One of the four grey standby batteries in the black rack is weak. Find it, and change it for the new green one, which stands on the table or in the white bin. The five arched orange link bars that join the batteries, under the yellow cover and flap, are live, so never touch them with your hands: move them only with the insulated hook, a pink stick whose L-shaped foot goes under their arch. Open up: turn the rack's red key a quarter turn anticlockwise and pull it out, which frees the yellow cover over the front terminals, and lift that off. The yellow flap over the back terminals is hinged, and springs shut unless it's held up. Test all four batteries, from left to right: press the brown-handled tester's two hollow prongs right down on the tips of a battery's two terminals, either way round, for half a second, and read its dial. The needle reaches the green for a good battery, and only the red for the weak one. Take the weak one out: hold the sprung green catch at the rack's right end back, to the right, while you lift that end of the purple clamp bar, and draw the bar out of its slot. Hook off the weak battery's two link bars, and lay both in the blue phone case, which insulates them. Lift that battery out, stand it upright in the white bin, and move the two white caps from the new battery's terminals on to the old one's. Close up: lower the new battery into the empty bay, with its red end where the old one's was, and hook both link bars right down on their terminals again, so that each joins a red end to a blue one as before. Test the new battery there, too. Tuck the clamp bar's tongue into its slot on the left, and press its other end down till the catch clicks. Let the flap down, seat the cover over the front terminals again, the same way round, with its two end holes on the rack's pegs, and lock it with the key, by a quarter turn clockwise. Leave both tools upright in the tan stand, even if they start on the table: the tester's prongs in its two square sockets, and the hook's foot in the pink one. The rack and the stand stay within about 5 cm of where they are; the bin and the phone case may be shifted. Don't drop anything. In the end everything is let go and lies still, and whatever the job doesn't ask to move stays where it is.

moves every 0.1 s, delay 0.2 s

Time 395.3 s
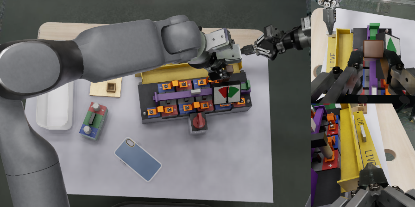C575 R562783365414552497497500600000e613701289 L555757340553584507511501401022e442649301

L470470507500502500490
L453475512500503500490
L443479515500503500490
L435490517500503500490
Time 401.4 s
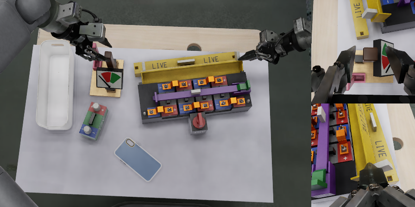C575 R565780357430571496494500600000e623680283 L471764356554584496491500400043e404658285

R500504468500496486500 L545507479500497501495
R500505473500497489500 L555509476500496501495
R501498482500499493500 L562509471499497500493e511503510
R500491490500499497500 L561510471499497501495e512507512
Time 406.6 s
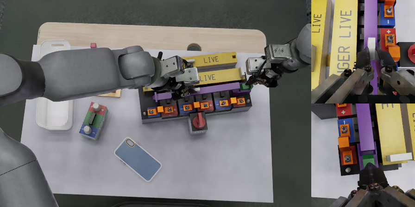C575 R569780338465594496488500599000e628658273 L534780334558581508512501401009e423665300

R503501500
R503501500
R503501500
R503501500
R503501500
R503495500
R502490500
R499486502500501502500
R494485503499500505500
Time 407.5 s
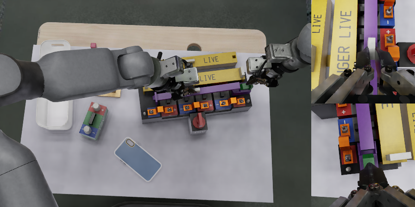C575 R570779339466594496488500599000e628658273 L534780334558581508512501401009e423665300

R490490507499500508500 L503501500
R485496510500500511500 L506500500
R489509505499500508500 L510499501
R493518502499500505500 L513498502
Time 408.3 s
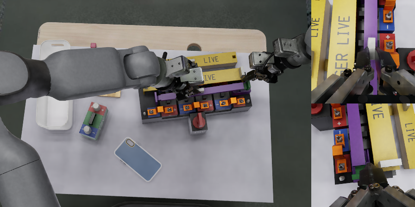C575 R567780341453588495489500599000e629663274 L537781333558581507512500401009e425665301

R497501499 L503498502
R497501499 L503498501
R497501499 L503492501
R498500499 L503486501
L503477501
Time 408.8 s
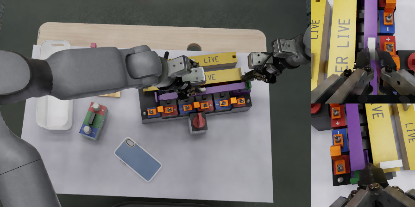C575 R566781342453588495489500599000e628663275 L538781334558581507512500401009e426665301

L503471501
L506476494
L509482488
L513486473501501501492
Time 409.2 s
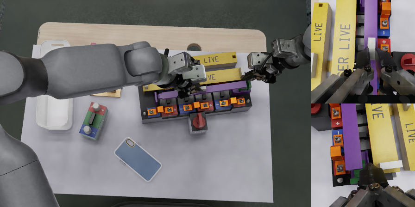C575 R566781342453588495489500599000e628663275 L538773333557582507512500401009e425661300

L515489461
L520491449500502502492
L519494445500501503492
L519503450500502502492
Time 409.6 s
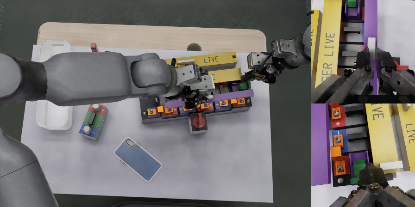C575 R566781342453588495489500599000e628663275 L543770320555583508514501401009e427659300

L516514456500502502492
L512533465e527516512
L511544468499501501492e527528514
L506549474
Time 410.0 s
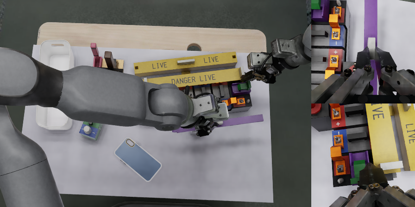C575 R566781342453588495489500599000e628663275 L549774305552585508513502401009e433661303

L508546477
L506537484500500501492
L504530489e505536504
L505522496e497534502
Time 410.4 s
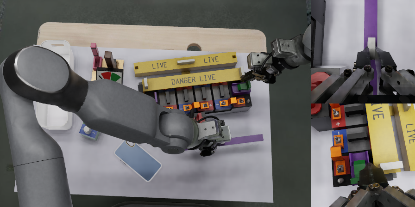C575 R566781342453588494489500599000e628663275 L552792295551586507512501401009e442673307

L504521497
L504515500
L503512501
L502506502
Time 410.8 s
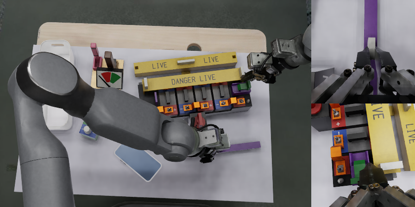C575 R566781341453588494489500599000e628663275 L552802292550586507512501401009e443684308

L502501502e497506499
L503499502e497504499
L503499501
L503498501
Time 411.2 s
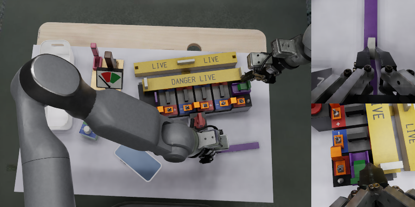C575 R566781341453588494489500599000e628663275 L552804293550586507512501401009e443686308

L502498501
L503498501
L503499501
L503499501
L502498501
L502498501
L503499501
L503498501
L502498501
L502498501
L503498501
L503498501
L503498502
L502498502
L502498501
L503499501
L503499501
L502498501
L502498501
L503498501
L503498501500500499518
L503498502500500499518
L502499501500500500516
L502499502500500500506
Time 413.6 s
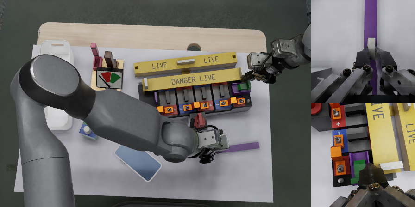C575 R566781341453588494489500599000e628663275 L552804292550586507512501401015e443687308

L503498502
L503498501
L503498501
L503498501
L503491501
L503485501
L501474503503501498500
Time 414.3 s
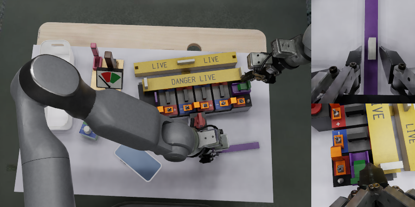C575 R566781341453588494489500599000e628663275 L552804293549587507512501401025e443686308

L499467505506502497500
L493458509514504495500
L488453513522505493500e473477493
L481450514528508491500e467476489
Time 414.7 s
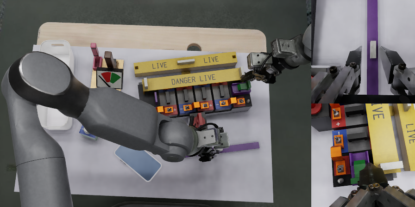C575 R566781341453588494489500599000e628663275 L551792296552584515510511401025e437679307

L476448514531510489500
L471457518535513489500
L467469519537516490500
L463483521538518491500
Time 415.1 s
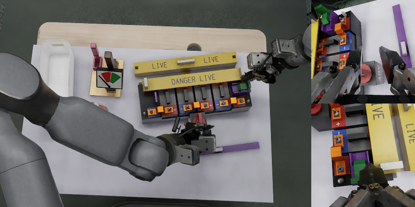C575 R566781341453588494489500599000e628663275 L543771305567561542502555417025e426671302

L461490526539518491500
L457495532540522493500e478502489
L454497536540524495500e480502490
L453494541541527498500
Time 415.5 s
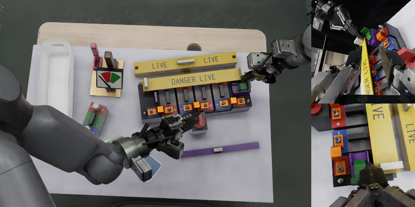C575 R566781341453588494489500599000e628663275 L532762311585528545494589455025e418668298

L455494542541530501500
L457491543538531505500
L458491543536531508500e502494500
L461489541533530511505e501492499
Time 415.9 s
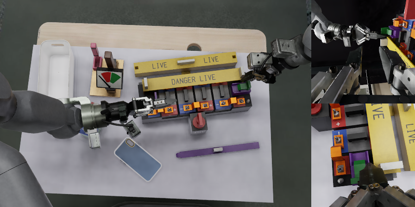C575 R566781341453588494489500599000e628663275 L513759322599508508491598520025e416666297

L463487543531527512505
L468488538528527514505
L468490536526526516500
L468494534524523519500e518486503
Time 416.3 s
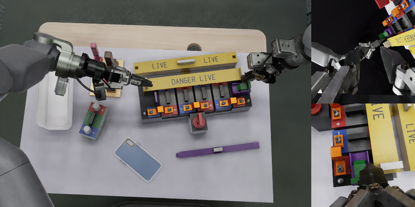C575 R566781341453588494489500599000e628663275 L499756332594525476493582557029e419663298

L469496534523522520500e503491498
L475496533521519519500
L479496532520516519500
L477501526518515523505
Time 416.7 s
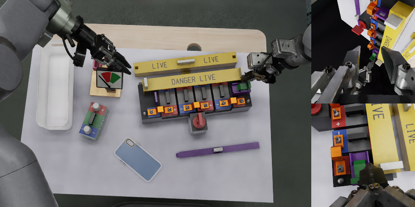C575 R566781341453588494489500599000e628663275 L483756344567563460498556583030e428656299

L475501526517514524505
L475501525517513524505
L475502523517511524500
L476506521516509525500
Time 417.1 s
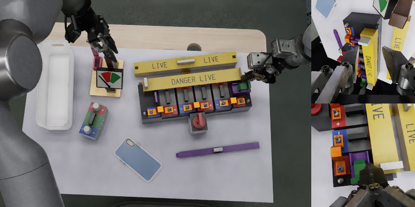C575 R566781341453588494489500599000e628663275 L473758353537586465501537593034e437648299

L476510519515509525500e524481493
L477517518515508524500e519490496
L482522517515506522500
L486522511511505519500
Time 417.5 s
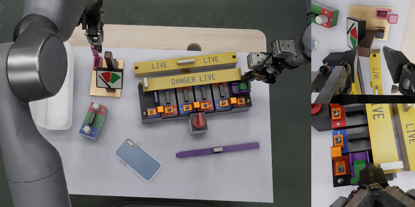C575 R566781341453588494489500599000e628663275 L461762362498599484504516599036e449640298

L486520509509504516500e510507504
L489514507506502511500e496509505
L499511502503501505500
L501503503502501502500
